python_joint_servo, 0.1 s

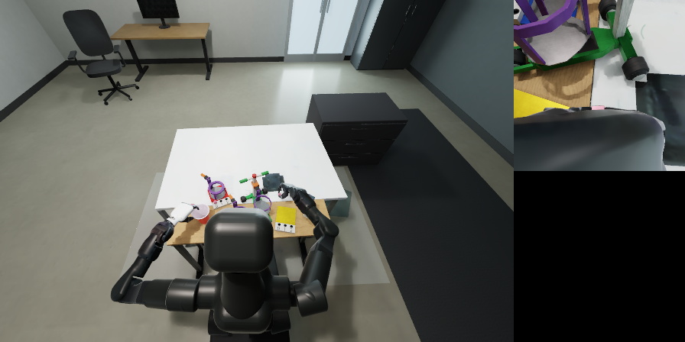R joints -61 -34 52 30 -8 22 29, 589 -159 58, -9 64 -76, 99 16 2, 13, tips -53 96 164, -57 129 176, -50 91 113, -69 94 108, -86 95 101. L joints -10 60 -4 -20 25 -3 -22, 406 312 137, 24 -17 -96, 85 -44 29, 45, tips -5 113 152, -4 179 160, 16 107 102, 27 112 103, 43 113 105. Camera -95 -35 1141, 63 1 -78, 2 -100 0
right.servo_j([-1.062, -0.592, 0.900, 0.523, -0.144, 0.386, 0.509])
right.gripper.move(0.013)
right.move_thumb(-0.053, 0.096, 0.164)
right.move_index(-0.057, 0.129, 0.176)
right.move_middle(-0.050, 0.091, 0.113)
right.move_ring(-0.069, 0.094, 0.108)
right.move_little(-0.086, 0.095, 0.101)
left.servo_j([-0.168, 1.043, -0.078, -0.344, 0.443, -0.047, -0.387])
left.gripper.move(0.045)
left.move_thumb(-0.005, 0.113, 0.152)
left.move_index(-0.004, 0.179, 0.160)
left.move_middle(0.016, 0.107, 0.102)
left.move_ring(0.027, 0.112, 0.103)
left.move_little(0.043, 0.113, 0.105)

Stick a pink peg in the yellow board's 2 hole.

right.servo_j([-0.991, -0.701, 0.903, 0.359, -0.132, 0.349, 0.535])
right.gripper.move(0.003)
left.gripper.move(0.050)
